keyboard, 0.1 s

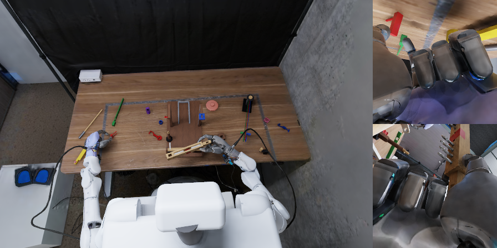R 77 1119 487, -95 -2 -32, 32 -1 -95, 26, tips -60 -148 236, -58 -184 236, -27 -148 136, -6 -149 133, 15 -156 127. L -464 1262 613, 40 79 46, -75 0 66, 24, tips -53 155 228, -52 186 228, -23 156 128, -4 159 124, 14 165 116. Camera 1304, 0 87 48, 100 0 0

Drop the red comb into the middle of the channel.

R> x26 L> d2 f2 w1 z3
